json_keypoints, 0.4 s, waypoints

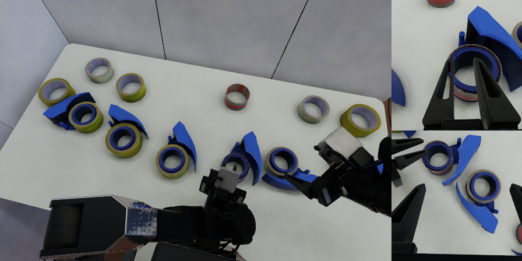R 265 -178 232, 46 53 -72, 78 -62 5, 90. L 262 -39 94, 93 -12 -35, -13 -99 0, 23. Camera 77 8 690, 41 10 -91, 23 -97 0
{"right": {"points": [210.4, -240.6, 318.4, 222.2, -143.5, 229.7, 308.7, -211.6, 235.1]}, "left": {"points": [150.4, -23.9, 136.3, 258.9, -59.9, 94.0, 264.6, -17.4, 94.1]}}

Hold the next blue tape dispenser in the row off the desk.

{"right": {"points": [222.0, -304.5, 334.6, 224.7, -206.8, 245.3, 315.8, -271.2, 247.3]}, "left": {"points": [145.8, -100.7, 122.5, 256.7, -139.8, 90.4, 263.2, -97.0, 89.9]}}
